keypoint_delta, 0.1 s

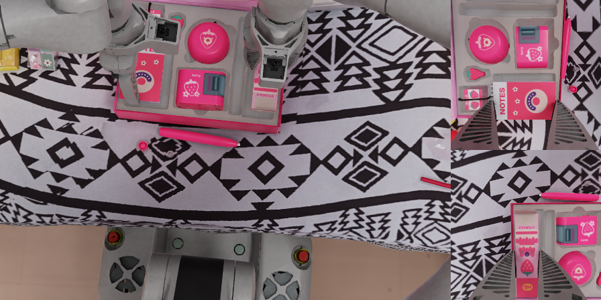R 79 987 348, 0 100 0, -100 0 10, 45. L -163 1000 343, 1 100 0, -9 0 -100, 115. Base. Camera 1084, 0 98 19, 100 0 0

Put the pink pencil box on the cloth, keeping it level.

R533489496497499499506499498 L476489485504499538497501458 B500500500
